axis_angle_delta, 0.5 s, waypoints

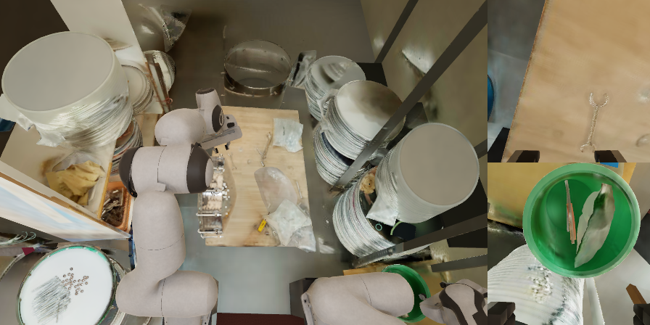R 29 -616 123, 38 18 -91, -42 91 0, 78. L 575 159 132, -35 -17 -92, 37 -93 3, 35. Camera -13 57 1205, 44 0 -90, 2 -100 0

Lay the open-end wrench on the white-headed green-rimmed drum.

right position: 0.0 0.0 0.0; rotation: 0.45 0.88 -0.12 0.1
left position: 0.0 -3.7 -1.4; rotation: 0.22 0.42 -0.88 5.7; gripper: 3.5
